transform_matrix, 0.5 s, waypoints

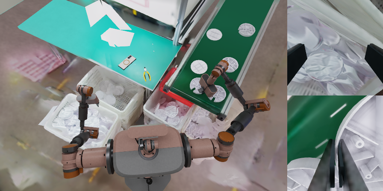R 423 -452 522, 9 -6 -99, 95 29 6, 3. L 458 408 368, 1 -3 -100, 1 -100 3, 75. Camera -122 21 1606, 46 -3 -89, -8 -100 -1
right matrix: -0.285 0.955 0.086 0.423 0.955 0.290 -0.063 -0.452 -0.085 0.064 -0.994 0.522; gripper: 0.003
left matrix: 1.000 0.015 0.008 0.458 0.015 -1.000 -0.026 0.408 0.007 0.026 -1.000 0.368; gripper: 0.075

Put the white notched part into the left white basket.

right matrix: -0.412 0.907 0.087 0.434 0.911 0.413 0.007 -0.371 -0.029 0.082 -0.996 0.573; gripper: 0.000
left matrix: 0.999 0.027 0.026 0.467 0.035 -0.928 -0.372 0.365 0.014 0.372 -0.928 0.455; gripper: 0.060
